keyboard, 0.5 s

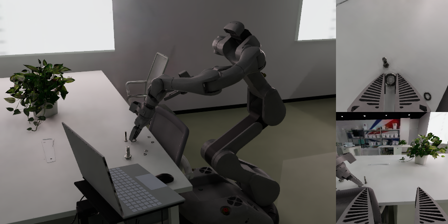R -36 646 2063, -90 32 -30, -32 1 95, 119. L -197 803 1774, -41 88 23, 49 0 87, 27. Camera 829, 0 34 94, 100 0 0

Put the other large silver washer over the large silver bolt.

L> d2 r44 s68 i1 q3 j2 x4
